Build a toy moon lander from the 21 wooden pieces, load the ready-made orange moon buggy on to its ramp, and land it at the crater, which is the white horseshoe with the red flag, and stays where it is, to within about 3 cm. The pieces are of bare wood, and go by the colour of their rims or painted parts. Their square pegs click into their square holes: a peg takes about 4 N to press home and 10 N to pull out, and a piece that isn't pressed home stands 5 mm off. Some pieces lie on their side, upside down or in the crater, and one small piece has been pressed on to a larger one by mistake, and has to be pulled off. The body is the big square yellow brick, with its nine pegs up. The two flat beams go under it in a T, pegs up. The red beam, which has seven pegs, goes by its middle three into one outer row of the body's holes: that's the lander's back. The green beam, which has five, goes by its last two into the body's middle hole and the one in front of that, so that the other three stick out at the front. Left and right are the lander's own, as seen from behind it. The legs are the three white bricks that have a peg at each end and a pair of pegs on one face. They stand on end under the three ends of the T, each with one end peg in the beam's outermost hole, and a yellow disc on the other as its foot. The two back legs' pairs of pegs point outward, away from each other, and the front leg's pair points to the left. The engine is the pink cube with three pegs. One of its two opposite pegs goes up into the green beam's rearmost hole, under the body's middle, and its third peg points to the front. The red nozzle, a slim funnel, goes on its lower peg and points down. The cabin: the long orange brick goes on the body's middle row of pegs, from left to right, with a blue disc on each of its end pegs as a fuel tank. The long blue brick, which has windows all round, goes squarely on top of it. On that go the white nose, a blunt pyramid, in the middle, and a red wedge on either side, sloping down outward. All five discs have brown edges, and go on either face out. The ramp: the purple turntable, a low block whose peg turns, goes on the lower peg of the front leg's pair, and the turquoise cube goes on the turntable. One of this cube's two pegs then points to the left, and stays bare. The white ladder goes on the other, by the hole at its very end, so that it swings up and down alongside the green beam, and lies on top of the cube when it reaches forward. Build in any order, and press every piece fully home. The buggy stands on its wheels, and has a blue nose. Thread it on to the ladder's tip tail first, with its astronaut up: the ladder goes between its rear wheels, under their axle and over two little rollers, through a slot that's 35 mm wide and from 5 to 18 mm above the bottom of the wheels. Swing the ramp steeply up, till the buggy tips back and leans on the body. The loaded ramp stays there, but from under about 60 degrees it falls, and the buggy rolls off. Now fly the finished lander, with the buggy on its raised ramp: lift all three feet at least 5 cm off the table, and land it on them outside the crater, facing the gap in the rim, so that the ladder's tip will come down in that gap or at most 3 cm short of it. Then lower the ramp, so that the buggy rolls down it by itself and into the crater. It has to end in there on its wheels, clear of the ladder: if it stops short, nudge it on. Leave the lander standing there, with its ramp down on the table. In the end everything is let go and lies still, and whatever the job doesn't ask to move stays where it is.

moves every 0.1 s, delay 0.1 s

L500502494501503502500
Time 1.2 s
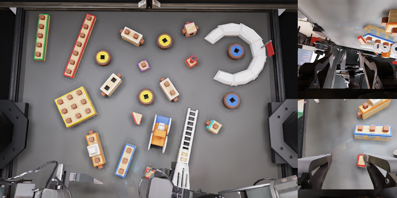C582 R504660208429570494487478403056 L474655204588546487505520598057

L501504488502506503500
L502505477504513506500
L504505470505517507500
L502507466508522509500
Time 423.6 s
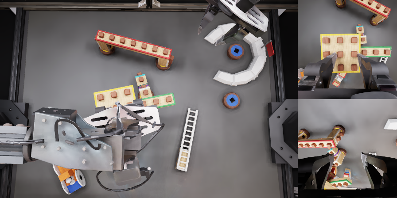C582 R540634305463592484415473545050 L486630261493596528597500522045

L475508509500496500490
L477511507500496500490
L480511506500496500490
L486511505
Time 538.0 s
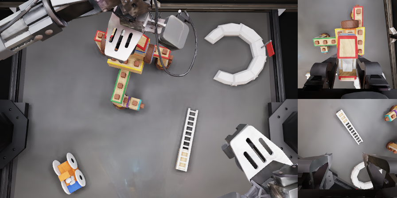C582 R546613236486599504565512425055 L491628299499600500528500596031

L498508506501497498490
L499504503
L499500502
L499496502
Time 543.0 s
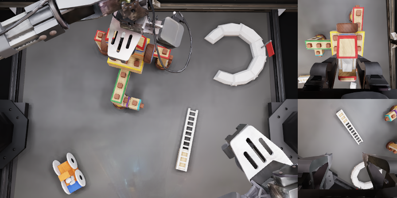C582 R546613236486599504565512425055 L490635301498600500525500597031

L495523499497499502490
L496524499497499505490
L497516499498499505490
L498510499499499503490
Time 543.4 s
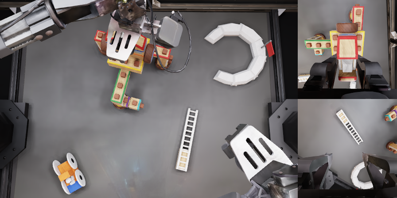C582 R546613236486599504565512425055 L490635301500600500525500597031

L499503499500500501490
L500497499500500500490
hold
hold
hold
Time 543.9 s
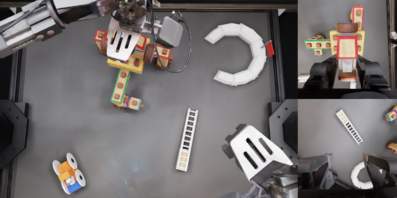C582 R546613236486599504565512425055 L490635301500600500525500597031

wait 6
L500499500500500500514
L500499500500500500509
L500499500500500500507
hold
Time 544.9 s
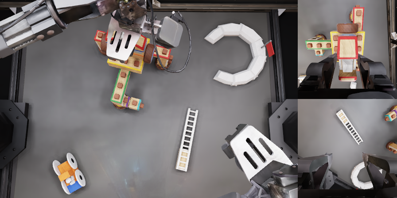C582 R546613236486599504565512425055 L490635301499600500525500597040

hold
hold
R497506499499497499500 L502493500500500500510
R495512498497494499500 L502485501500500500510
R490525497495489497500 L501473501500499499507
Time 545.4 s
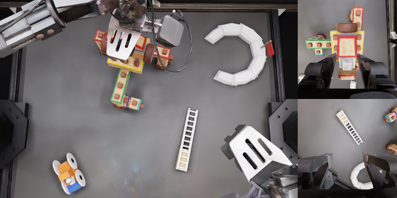C582 R546614235486599502568511427055 L490632301500600500525500597048

R488535496494485495500 L499463500
R484546497491482496500 L487453494500495498500
R482556496488479496500 L476447489501491497500
R483560498487479498500 L463446482502488494500
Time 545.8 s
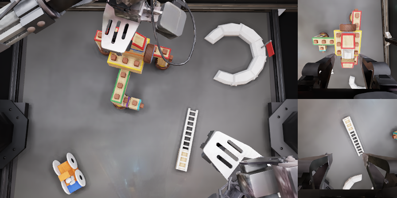C582 R540628233491599490584502446055 L487619300500600501520499598050

R484561500486481500500 L454446478503485491500
R486559502487484502500 L445462473502484491500
R488558504487486504500 L441474470501483491500
R491553505489489504500 L447487474501485493500
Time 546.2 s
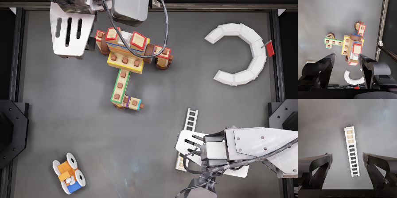C582 R534648232493596473595498470055 L471603291511599506501494600050

R493548504491493504500 L455496478500488494500
R496539501494497503500 L468503484499491497500
R499534498496499501500 L475505488499493498500
R501525497 L486506493499496500500
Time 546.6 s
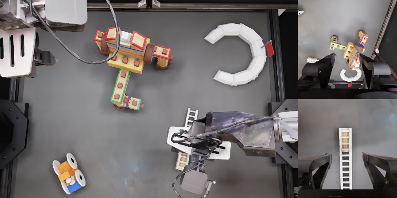C582 R531663233491593465598501478055 L458600284516598508488494599050

R502520496 L493506497
R503512497 L498507499
R503505498 L499506499
R505503498 L499506500
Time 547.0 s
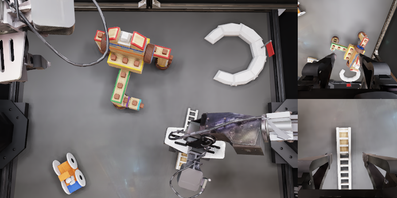C582 R530667232490593465597501477055 L456600283517598509487494599050

R505503499 L500506500
R505503498 L500505500
R504502499 L499504500
R503502499 L500502500
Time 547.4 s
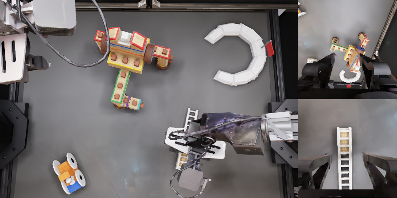C582 R531667232491593464597501477055 L456602283516598508486494599050

hold
hold
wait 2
R499504498500501500500
R498509497
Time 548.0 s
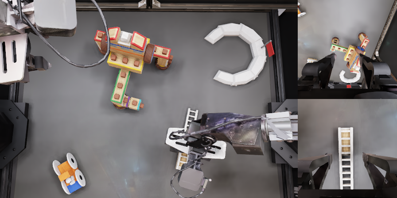C582 R531668232492593464597500476055 L456602283516598508486494599050

R497513495500502500500
R497512494500502500500
R498511495500502500500
R498507496
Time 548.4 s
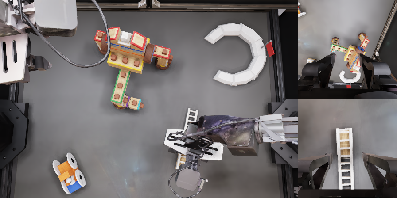C582 R530672231491593464597500475055 L456602283516598508486494599050

R498506497
R499507497
R499508497
R498506497
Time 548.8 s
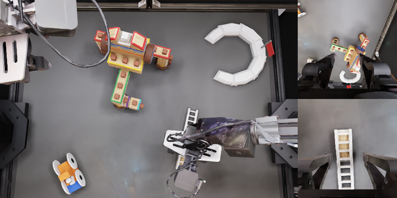C582 R530674230491593464596500474055 L456602283516598508486494599050

R499505497
R499503498
R500501498
hold
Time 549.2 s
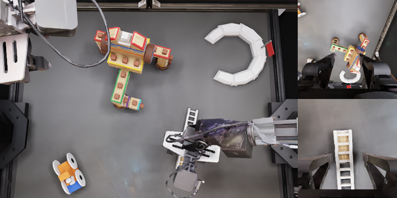C582 R530676229491593464596500474055 L456602283516598508486494599050

hold
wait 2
R500501500500500500460
R500500500500500500460
R500500500500501500460
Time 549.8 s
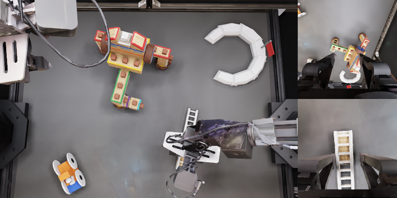C582 R530676229491593464596500474031 L456602283516598508486494599050

R500500500500500500470
R499499500500500501470
R500500500500500500470
R500492500
R500484500
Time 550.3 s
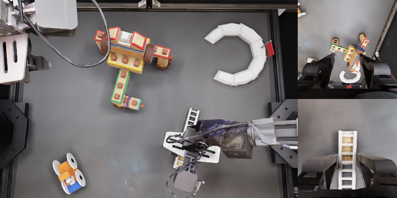C582 R530676229491593464596499474031 L456602283516598508486494599050

R496472501500505498490
R491461502500510498490
R485465505501519494490
R481471508502526490490
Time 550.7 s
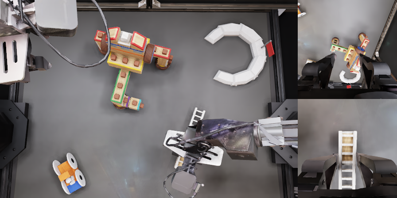C582 R530668230493594465592492461031 L456602283516598508486494599050

R478479510503531489490
R479486511504532488490
R479490512505532489490
R479490513505533489490
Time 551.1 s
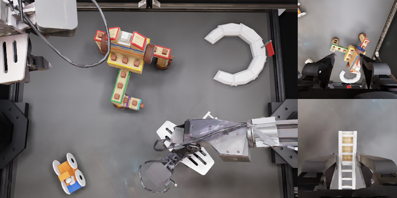C582 R524663232496596472566482427031 L456602283516598508486494599050

R478490513505533490490
R477489515506533491490
R477489516507534493490
R477489517507534493490
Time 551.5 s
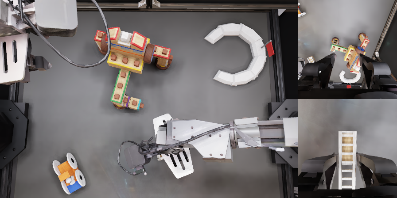C582 R519661235499598480527481406031 L456602283516598508486494599050

R477489517507535495490
R478489518507535495490
R477488519508535497490
R478488520508535497490
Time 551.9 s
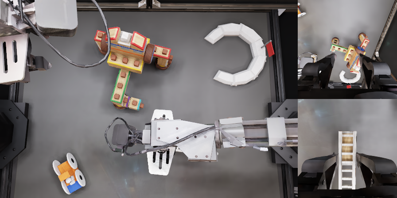C582 R513659239501599489482489402031 L456602283516598508486494599050

R478489520509535498490
R478489522509535498490
R478488521509535500490
R478487523510535501490
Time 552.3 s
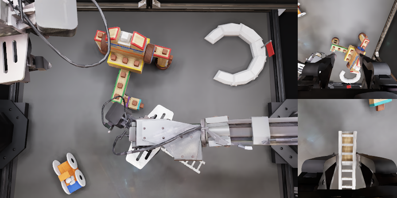C582 R507657243503600498441501419031 L456602283516598508486494599050

R479488523510535502490
R480487524510536502490
R480487525510536503490
R480487525511536504490
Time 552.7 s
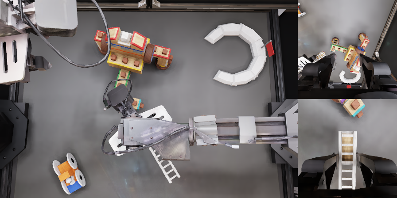C582 R501655248505600508412508453031 L456602283516598508486494599050

R481486525511534505490
R483486525510533505490
R485486524509530506490
R486488523509527506490
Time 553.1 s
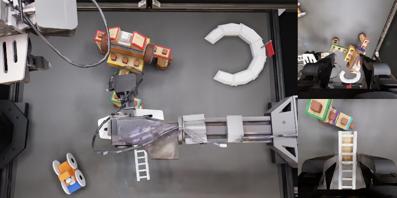C582 R496653254506598517400507497031 L456602283516598508486494599050

R488492521508523505490
R490496519507520505490
R491502516506515505490
R493507515505511504490
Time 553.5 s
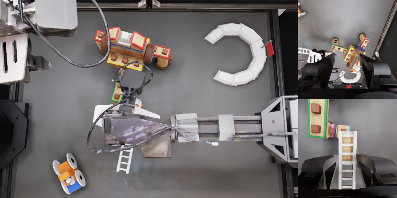C582 R493655257508597522402504518031 L456602283516598508486494599050

R494508512503506504490
R497509511502504502490
R498506509502502502490
R500505509
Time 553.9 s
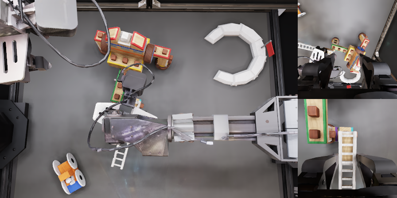C582 R492659258507597523402502522031 L456602283516598508486494599050

R499500509502502502490
R499497509
R498497509
R498496509
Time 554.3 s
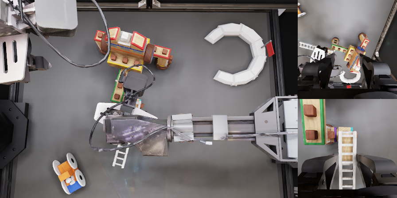C582 R492660258507597523403501522031 L456602283516598508486494599050

R499496509
R499496508
R499496508
R499496507
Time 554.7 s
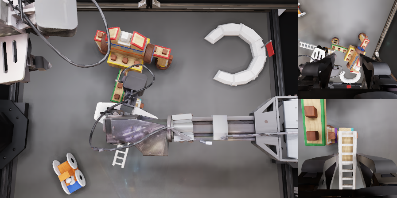C582 R492660259506597524403500523031 L456602283516598508486494599050

R500497505
R499496500
R499497497
R500497497
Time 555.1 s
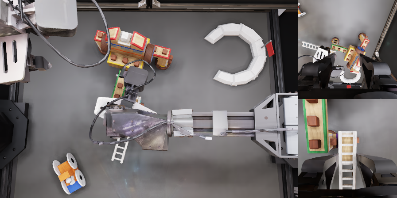C582 R492660261506597524403500524031 L456602283516598508486494599050

R500497497
R500497497
R499497497
R499497497
R499497498
R499498499
R499498500
